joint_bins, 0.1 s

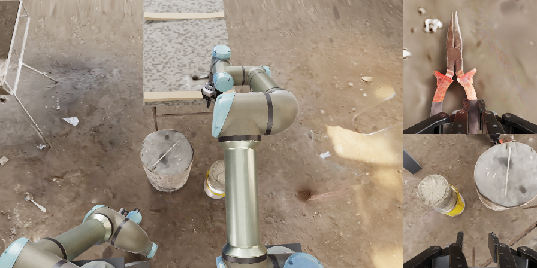R joints 88 -17 58 -114 -86 36, 722 -152 645, -29 9 -95, 60 79 -11, 37. L joints 60 68 26 -184 -75 92, 298 346 22, 13 23 -96, 86 -51 -1, 14. Camera 83 -8 1866, 38 -6 -92, -7 -100 4

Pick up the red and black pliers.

128 128 128 128 128 128 109 128 128 128 128 128 128 0
